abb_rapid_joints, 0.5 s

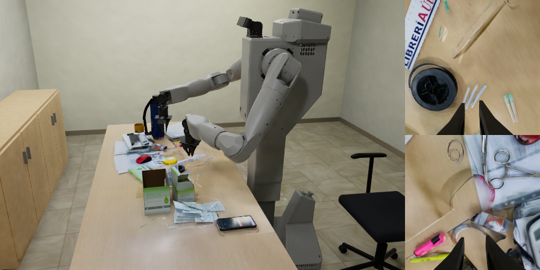R joints -35 -55 49 92 24 -36 81, 552 -351 159, 0 0 -100, 99 -16 0, 22. L joints 35 27 -69 -101 -34 35 77, 410 -77 106, -4 -22 -98, -87 49 -7, 15. Camera 574 1788 904, -12 -93 -34, -99 12 0
T_ROB_R: MoveAbsJ [-34.6,-55.0,49.1,92.1,24.1,-35.7,81.4], vmax, fine, tool0;
T_ROB_R: g_MoveTo 21.9;
T_ROB_L: MoveAbsJ [34.9,26.8,-69.4,-101.2,-34.0,34.9,77.4], vmax, fine, tool0;
T_ROB_L: g_MoveTo 14.8;

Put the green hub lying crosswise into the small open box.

T_ROB_R: g_MoveTo 22.4;
T_ROB_L: MoveAbsJ [26.7,11.5,-64.0,-88.6,-35.1,44.0,71.1], vmax, fine, tool0;
